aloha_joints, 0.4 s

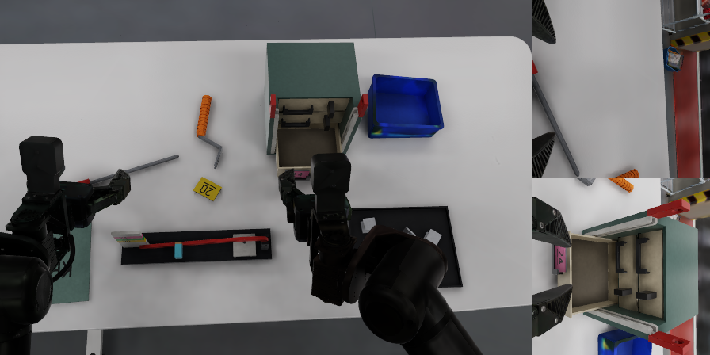R joints -10 -22 30 -117 -54 46 -54, 503 -97 80, 79 2 -62, 3 -100 0, 46. L joints -3 16 3 -116 16 64 -1, 531 282 46, 75 -6 -66, -7 -100 0, 96. Camera 174 11 858, 38 -4 -92, -2 -100 4
[-0.051, 0.273, 0.057, -2.016, 0.284, 1.125, -0.014, 1.00, -0.175, -0.376, 0.527, -2.046, -0.950, 0.802, -0.946, 0.48]

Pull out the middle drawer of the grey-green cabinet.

[-0.051, 0.273, 0.057, -2.016, 0.284, 1.125, -0.014, 1.00, -0.262, -0.379, 0.455, -1.997, -1.023, 0.871, -0.934, 0.24]
